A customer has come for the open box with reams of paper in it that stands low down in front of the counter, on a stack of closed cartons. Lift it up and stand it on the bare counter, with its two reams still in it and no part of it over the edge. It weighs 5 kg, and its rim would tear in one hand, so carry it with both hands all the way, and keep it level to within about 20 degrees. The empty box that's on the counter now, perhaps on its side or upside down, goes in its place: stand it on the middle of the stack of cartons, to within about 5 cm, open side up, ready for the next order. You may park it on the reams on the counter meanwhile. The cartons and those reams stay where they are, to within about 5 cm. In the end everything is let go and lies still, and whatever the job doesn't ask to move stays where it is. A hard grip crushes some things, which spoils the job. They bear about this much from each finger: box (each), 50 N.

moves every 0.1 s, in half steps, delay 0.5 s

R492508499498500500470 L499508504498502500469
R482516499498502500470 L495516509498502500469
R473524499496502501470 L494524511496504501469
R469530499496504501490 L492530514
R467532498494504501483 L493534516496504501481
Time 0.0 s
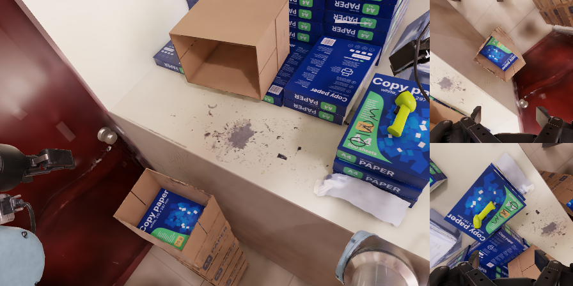C553 R572609358490588546402499481088 L393608325492588548402502481087

R465534498494504501500 L493536516496504501500
R465534498494504501500 L493536516494504501500
R463536498494504501500 L491536516494504501500
R463536498494504501500 L491536516494504501500
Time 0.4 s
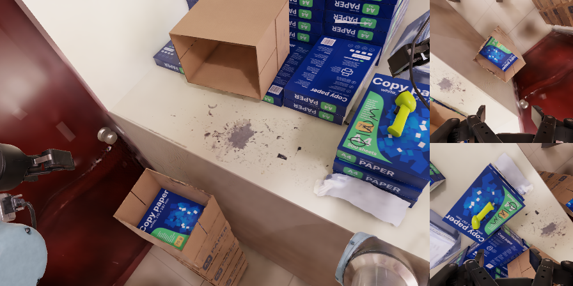C553 R570610358490589545402499481067 L393609326493588547402501482068

R463536498494504501500 L491536516494504501500
R463536498494504501500 L491536518496504501500
R465534500494504501500 L491534516496504501500
R465534500494504501500 L491534516496506501500
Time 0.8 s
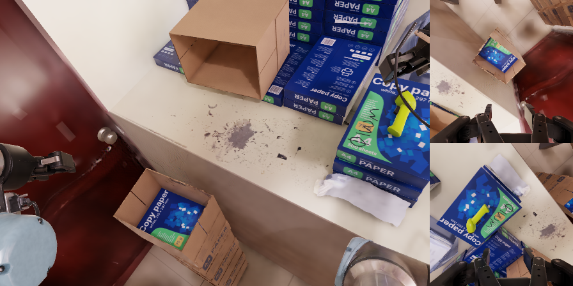C553 R566614358491590543402498483058 L392613327493589546401501484056

R465534500496504501500 L493534516496506501500
R465534498496504501500 L493536516494506501500
R463536498496504501500 L493536516494504501500
R463536498494504501500 L491536516494504501500
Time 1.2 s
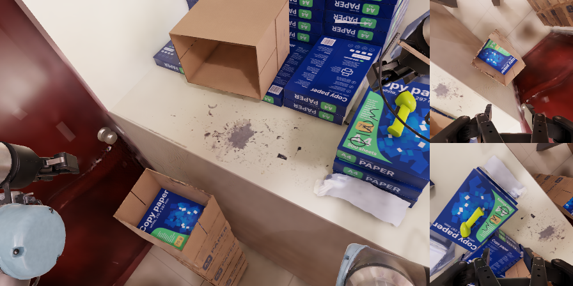C553 R562618357491591541401497485058 L391617329493590544401500485056

R463536498494504501500 L491536516496504501500
R463536498494504501500 L491536516496504501500
R465534498494504501500 L491534516496504501500
R465534498494504501500 L491534516496504501500
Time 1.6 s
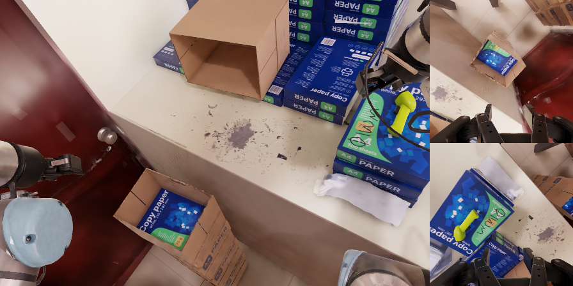C553 R558622357491591540401497486058 L390621331494590542401499488056

R465534498494504501500 L491536516496504501500
R463536498494504501500 L491536516496506501500
R463536498494504501500 L491536516494506501500
R463536498496504501500 L491536516494506501500
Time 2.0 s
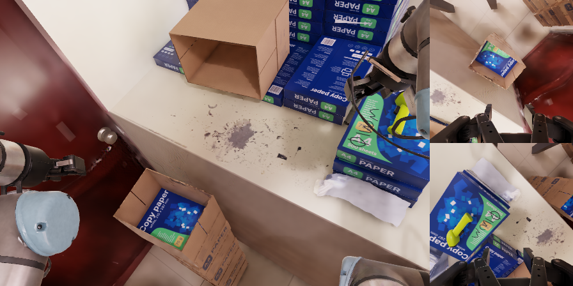C553 R553626357492592538401496488058 L389626333494591540401499489056

R463536498496504501500 L493536516494504501500
R463536498496506501500 L493536516496504501500
R465534498494504499500 L493534516496504501500
R465534498494504499500 L491534516496504499500
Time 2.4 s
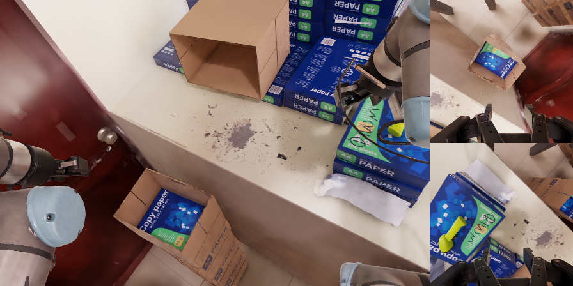C553 R549630357492593536401495490058 L388630335495592539400498491056

R465534498494504499500 L491534516496504499500
R465536498496504501500 L491536516496506499500
R463536498496506501500 L491536516496506501500
R463536498496506501500 L491536516496506501500
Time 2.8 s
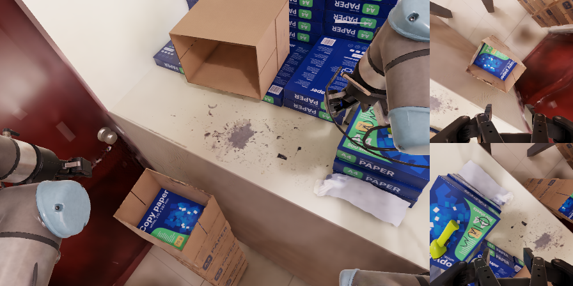C553 R544634357492594535400495492058 L387634337495593537400497493056

R463536496494506501500 L491536516494504501500
R463536496494504501500 L491536516494504501500
R465534496494504501500 L492534514494504501500
R465534498496504501500 L492534514496504501500
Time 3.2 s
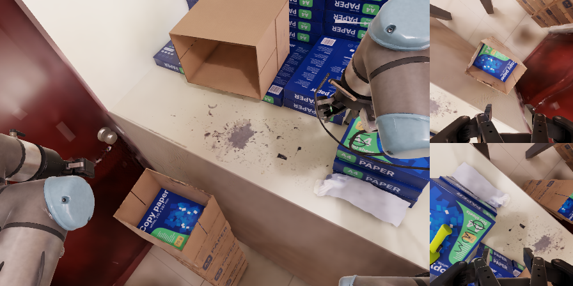C553 R540638356493594533400495494058 L386638339496593536400498495056

R465534498496504499500 L492534514496504501500
R463534498496504499500 L491534516496504501500
R463536498496504499500 L491536516496506501500
R463536496496504501500 L491536516496506501500
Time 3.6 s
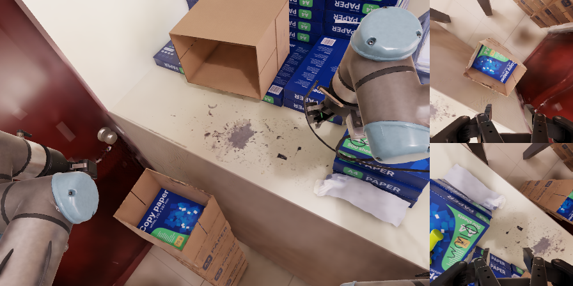C553 R536642356493595531400494496058 L385642341496594534400497497056

R463536496496504501500 L491536516496506501500
R463536496494504501500 L491536516496504501500
R465534498494504501500 L490534514496504501500
R465534498494506499500 L490534514496504501500
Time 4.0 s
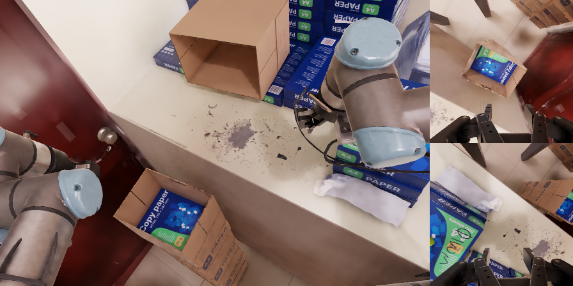C553 R532646356494595529400494498058 L384646342497595532400497499056

R465534498496506499500 L492534514496504499500
R465534496496506499500 L492536514496506499500
R463536496496504501500 L493536516496506499500
R463536496496504501500 L491536516496506501500
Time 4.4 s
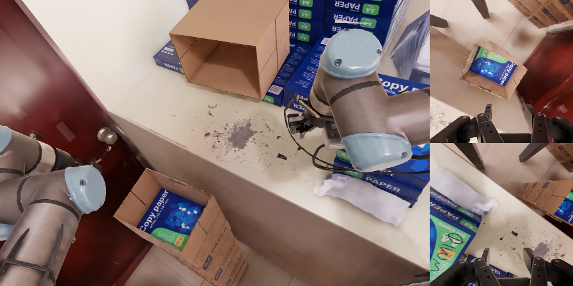C553 R527650356494596528400494500058 L383650344497595531400496502056

R463536496496504501500 L491536516496504501500
R463536496496504501500 L491536516496504501500
R465534496496504499500 L490534514496504501500
R465534496496504499500 L490534514496504501500
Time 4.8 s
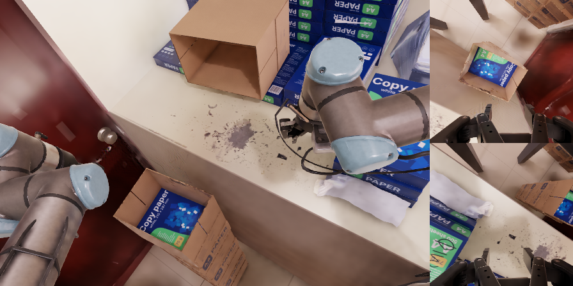C553 R523654355495596526400494502058 L382654346498596529400497504056

R465534496496506499500 L490534514496504501500
R463534498496506499500 L490534514496504501500
R463534498496506501500 L491534516496506501500
R463534498496504501500 L491534516496506501500
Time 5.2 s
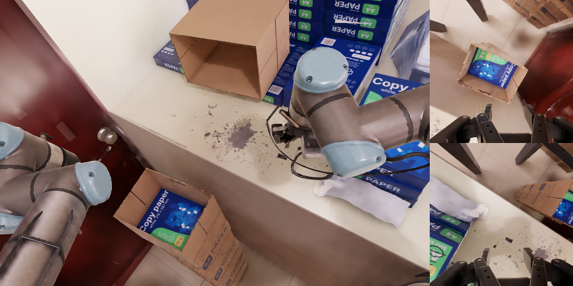C553 R519658355495597524400494504058 L381658348498596528400496506056

R463534498496504501500 L491534516496506501500
R463534498 L491534516496506501500
R463532498496504501500 L491532516
R463532498496506499500 L491532516496504501500
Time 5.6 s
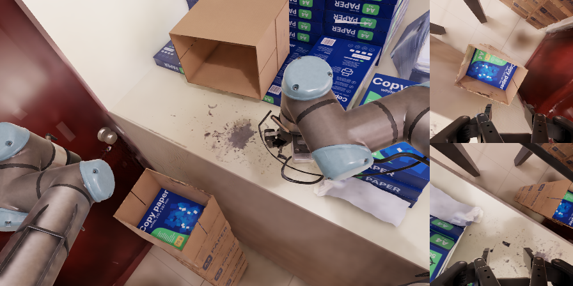C553 R514663354496597523400494506058 L380662350498597526400496508056

R463532498496506499500 L491532516
R463532498496506499500 L491532516496504501500
R463532498496506501500 L491532518496504499500
R463534498 L491532518496506499500
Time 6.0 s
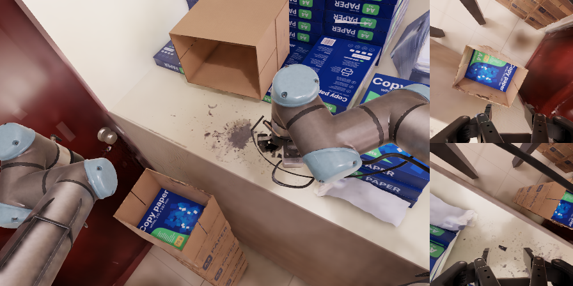C553 R510667354496598521400494508058 L379667351499597524401496510056

R463534498498504500500 L491532518496506499500
R463534498498504500500 L491532516496506501500
R463532498498504498500 L491532516
R463532498496504499500 L491532516
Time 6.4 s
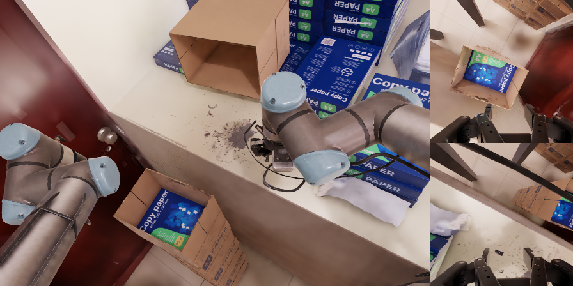C553 R506671354497598519401495510058 L378671353499597523401496512056

R463532498496506499500 L491532516498504500500
R463532498496506501500 L491532516498504500500
R463532498496506501500 L491532516496506501500
R463532498 L491534516496506501500
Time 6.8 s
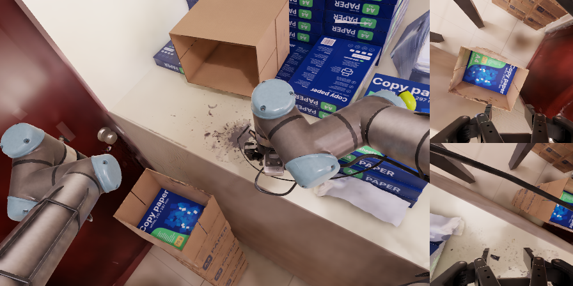C553 R501675353497598518401495512058 L377674355500598521401497514056

R463534498498504500500 L491534516496506501500
R463534496498504500500 L491534516
R463532496498504500500 L491532516498504500500
R463532498498506498500 L491532516498504500500
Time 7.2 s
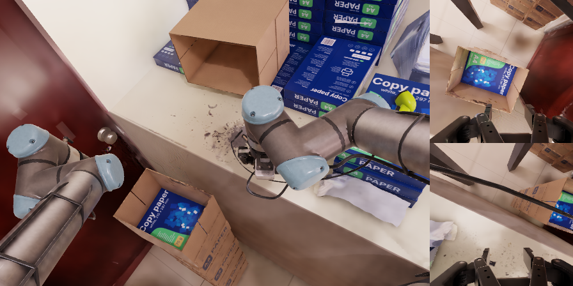C553 R497679353498599516401495515058 L376678357500598520401496516056

R463532498496506499500 L491532516496504501500
R463532498496506499500 L491532518496504501500
R463534498496506501500 L491532518496506501500
R463534498 L489534518496506501500
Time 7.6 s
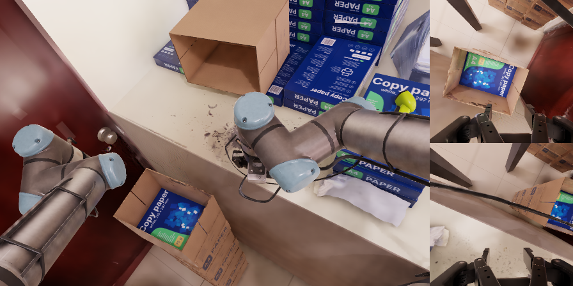C553 R493683353498599515402495517058 L375683358500598518402496518056

R463534496498504500500 L489534516498506500500
R461534497498504500500 L489534516
R463532496498504500500 L491532516498504500500
R463532498498504498500 L491532516498504500500
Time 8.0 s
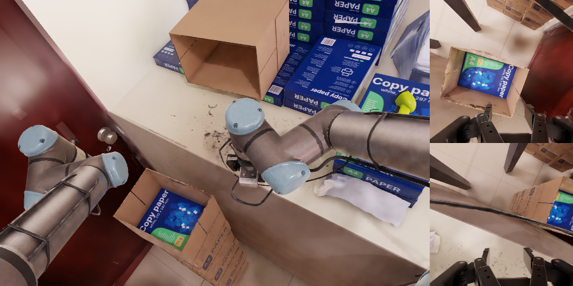C553 R489687352498599514402496519058 L374687360500599517402497520056

R463532498498506498500 L491532516496504501500
R463534498496506499500 L491532516496504501500
R463534498496506501500 L491534516496504501500
R463534496496506501500 L489534516496506501500
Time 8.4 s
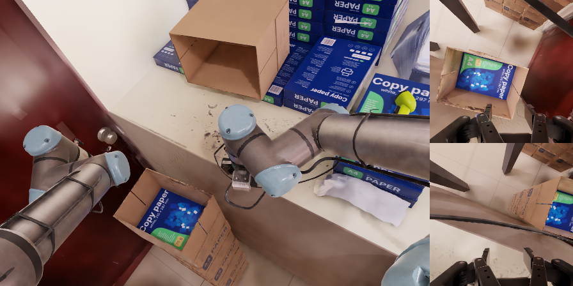C553 R484691352498599513402496521058 L372691362500599515403497523056

R461534497 L489534516496506501500
R461534497 L489534516498506500500
R463534496498504500500 L491532516
R463534496 L491532516498504500500
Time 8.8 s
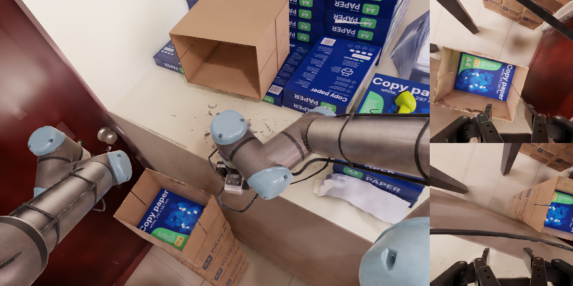C553 R480695351499599512403497523058 L372695364500599514403497524056

R463534496498506500500 L491532516498504500500
R463534496498506500500 L491534516496504501500
R463534496498506498500 L491534516
R463534496496506499500 L489534516496506501500
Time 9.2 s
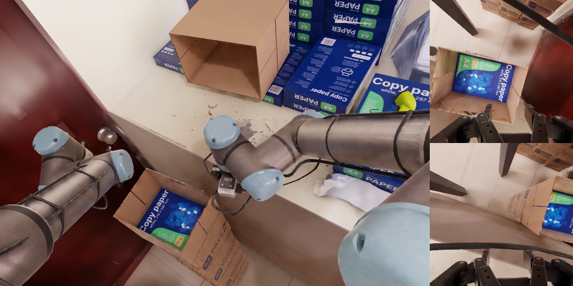C553 R476699351499599510403497525058 L370699365500599512404497527056

R463534496496506499500 L489534516496506501500
R463534498 L489534516498506500500
R463534496 L490532514
R463534496498504500500 L490532514498504500500
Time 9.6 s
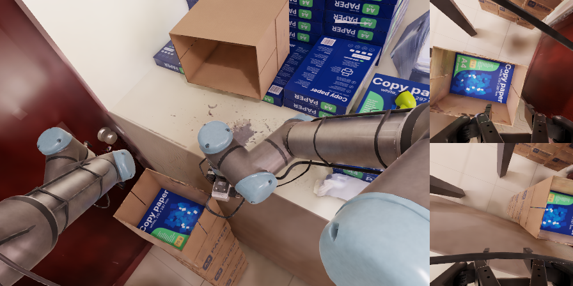C553 R471703350499600509404497527058 L370703367500599511404497528056

R463534496498504500500 L490534514
R463534496498506500500 L491534516496504501500
R463534496498506500500 L491534516496506501500
R463534496498506500500 L489534516496506501500
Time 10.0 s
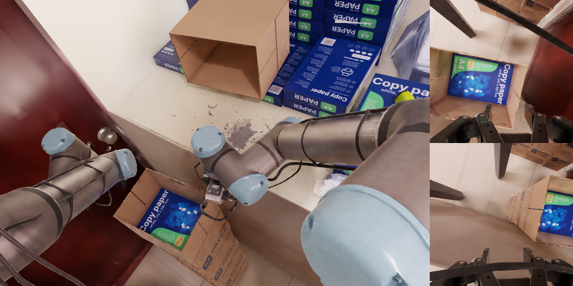C553 R467707350500600508404498530058 L368707369501600510405498531056

R463534496498506500500 L489534516496506501500
R463534496 L488534514
R463534496498504500500 L490534514
R463534496498504500500 L490534514498504500500
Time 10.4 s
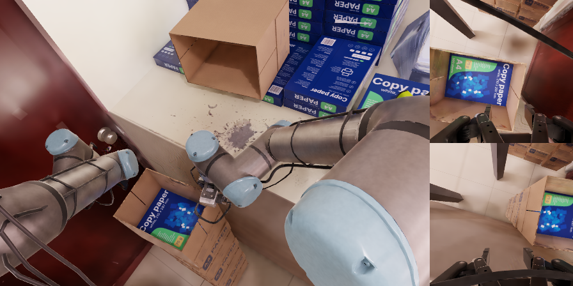C553 R463711350500600507405498531058 L367711370501600509405498532056

R463534496496506501500 L491534516
R463534496496506501500 L491534516498506500500
R463536496496506501500 L489534516498506500500
R463536496 L489534516498506500500
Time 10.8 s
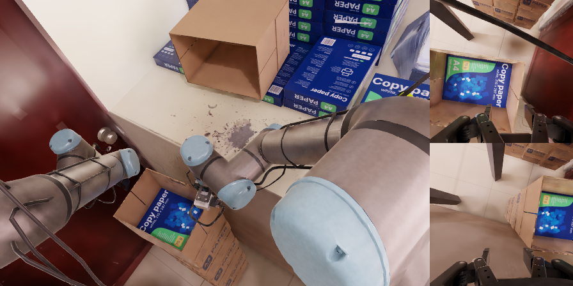C553 R459715349500600506406498534058 L366715372501600507406498534056

R463536496498504500500 L489534516496506501500
R461536497498504500500 L488534514
R463534496498506500500 L490534514
R463534496 L490534514498504500500
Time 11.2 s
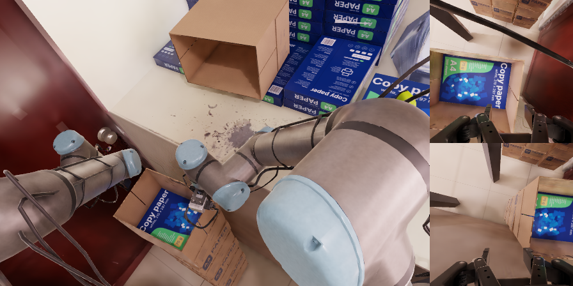C553 R454719349500600505407498536058 L365719374501600506407498536056

R463534496498506500500 L490534514498504500500
R463534496 L491534516498506500500
R462536494498506500500 L489534516498506500500
R462536494 L488534514496506501500
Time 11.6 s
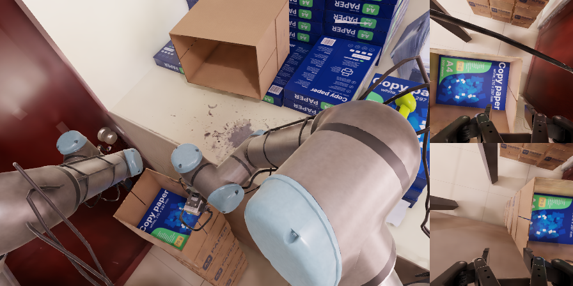C553 R450723348500600504407499537058 L364723376501600505408499538056

R462536494498506500500 L488534514
R463536496 L490534514
R463534496498506500500 L490534514498504500500
R473526497 L492526512
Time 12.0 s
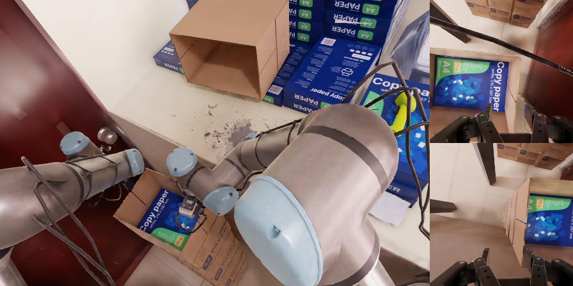C553 R446727348500600503408499540058 L363727377501600504408499540056

R473524497 L492524512
R475524496 L492522510498504500500
R475524496498502500500 L493522509
R475524498 L493522509
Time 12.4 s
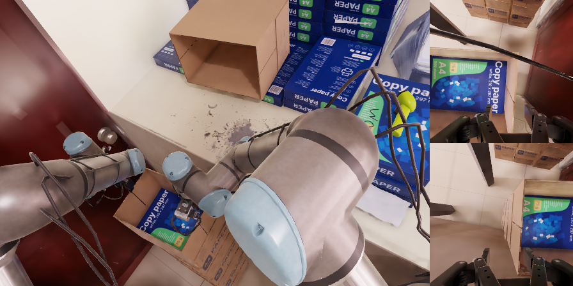C553 R442731347500600502409499542058 L362731379501600503409500542056

R477522498498504500500 L493522509498504500500
R479520498 L493520507
R481518497 L493520507
R483518497 L493518507
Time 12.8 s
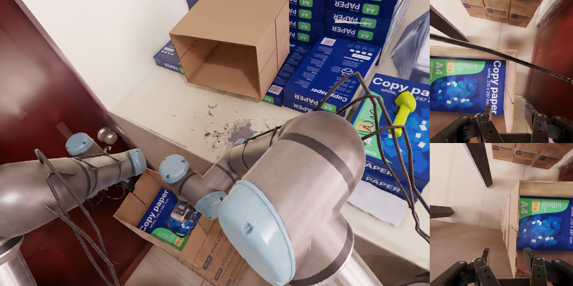C553 R438734347500600502410499543058 L361734380501600502410500543056

R485516497 L495516507498502502500
R485514497498502498500 L495514507
R487514498 L495512505
R487512498 L497512505
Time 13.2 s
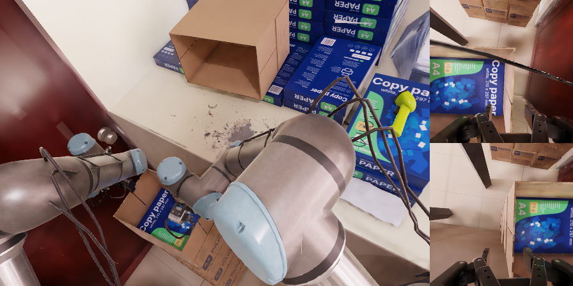C553 R436737347500600501410499544058 L361736381501600501410500544056

R489512498 L499510504
R489510498 L499510504
R491510497 L499508506500502500500
R491508497500502500500 L499508506
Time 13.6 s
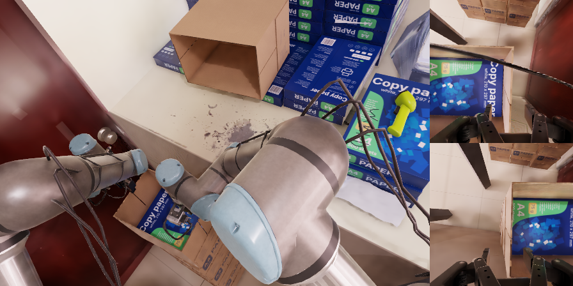C553 R434738347500600501411500545058 L360738382500600501411500545056

R491508497 L499506504
R493508497 L499506504
R492508499 L499506504
R492508499 L499506504
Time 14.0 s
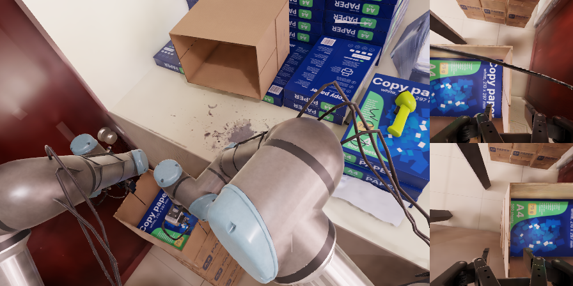C553 R433740346500600500411500546058 L360739382500600500411500545056

R492508499 L499508504
R492508499 L499508504498502500500
R494508499 L499508504
R494508499498502500500 L498506502
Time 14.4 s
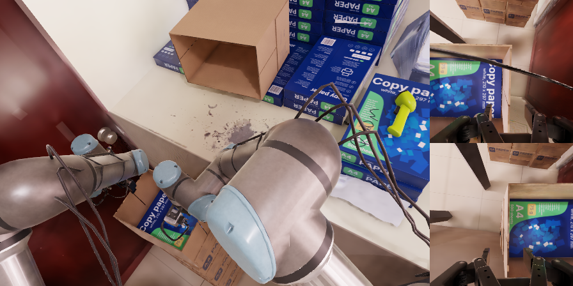C553 R432740346501600500411500546058 L360740382500600500411500546056

R494506499 L498506502
R494506499 L498504502
R496504499 L498504502
R498504498
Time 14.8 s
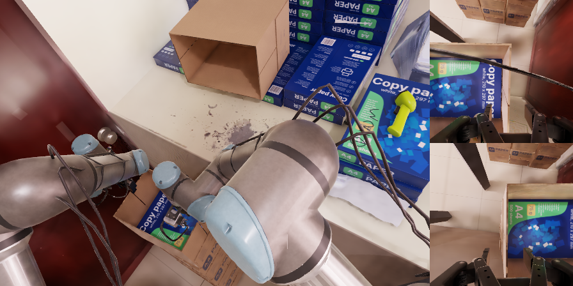C553 R431741346500600500411500546058 L360741383500600500411500546056

hold
hold
hold
hold
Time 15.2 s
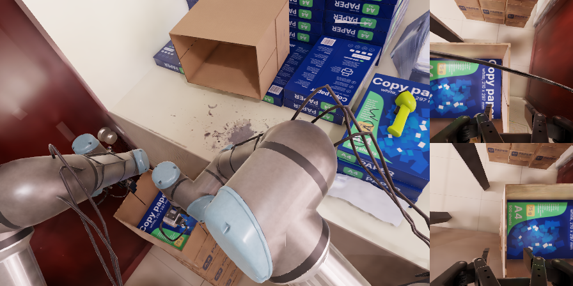C553 R430742346500600500412500547058 L359741383500600500412500547056

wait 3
R500510498 L500510498
R500520498 L498520498
R499528496 L498528498
R499532496 L497534496
R499532496 L495534497
R499530496 L495532497
R499528496 L496530499
